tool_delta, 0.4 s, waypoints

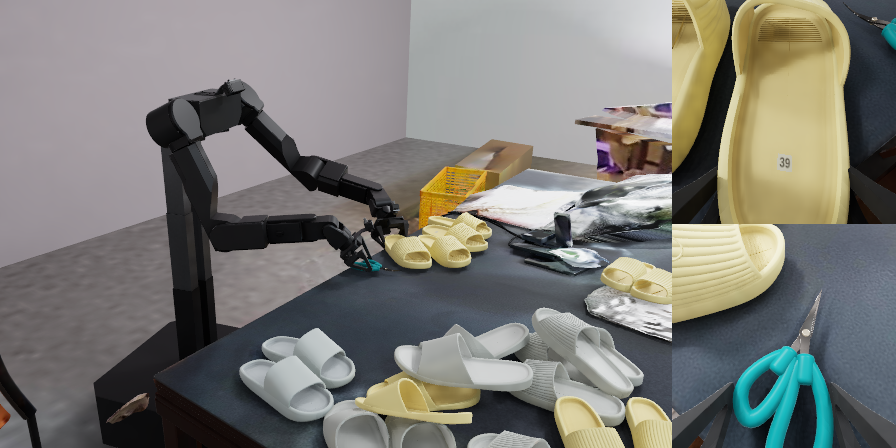R 100 766 1742, 71 70 -2, -4 2 -100, 73. L 202 781 1933, 26 60 -76, -95 -1 -33, 77. Camera 795, 0 34 94, 100 0 0

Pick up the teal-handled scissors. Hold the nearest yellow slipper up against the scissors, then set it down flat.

R592544421532494462478 L579541516522503484474
